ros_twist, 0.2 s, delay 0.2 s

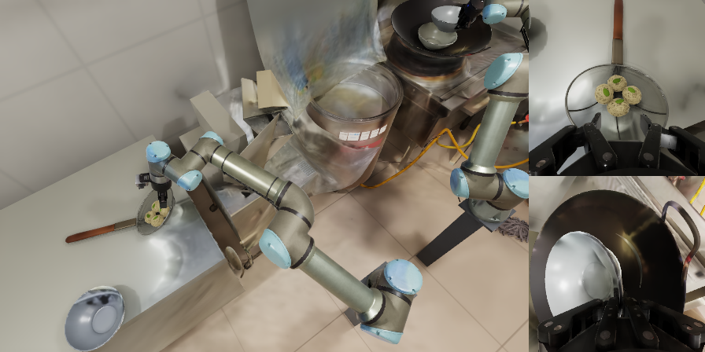R 692 -779 269, 36 -25 -90, -73 52 -44, 5. L 754 859 133, 14 29 -95, 94 -33 4, 66. Camera 1 745 1122, 50 -24 -83, -55 -83 -9

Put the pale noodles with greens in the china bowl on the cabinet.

right_twist: {linear: {x: 0.000, y: 0.001, z: -0.001}, angular: {x: 0.01, y: 0.01, z: 0.00}}
right_gripper: {position: 0.000}
left_twist: {linear: {x: 0.000, y: 0.000, z: 0.002}, angular: {x: 0.00, y: 0.00, z: 0.00}}
left_gripper: {position: 0.066}
